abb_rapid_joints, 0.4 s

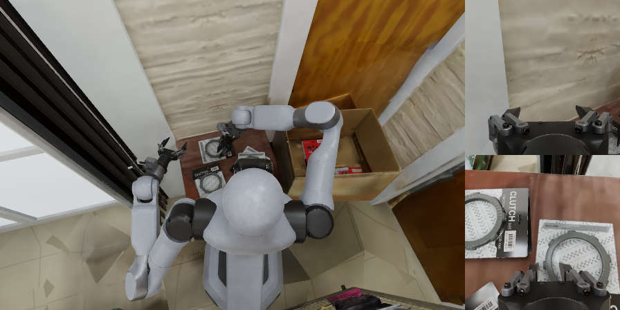R joints -135 -80 87 87 68 -23 -44, 410 136 21, -15 41 -90, 94 34 0, 34. L joints 100 -62 -72 -135 -42 35 21, 415 324 155, 92 -27 -29, -27 -96 3, 90. Camera -176 34 1165, 45 2 -89, 2 -100 -2
T_ROB_R: MoveAbsJ [-134.7,-80.0,87.2,86.8,67.9,-22.5,-44.1], vmax, fine, tool0;
T_ROB_R: g_MoveTo 34.1;
T_ROB_L: MoveAbsJ [100.0,-61.6,-72.2,-135.2,-41.6,35.1,21.2], vmax, fine, tool0;
T_ROB_L: g_MoveTo 89.8;

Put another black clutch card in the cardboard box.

T_ROB_R: MoveAbsJ [-136.2,-80.4,87.8,86.3,66.8,-23.1,-43.6], vmax, fine, tool0;
T_ROB_R: g_MoveTo 33.7;
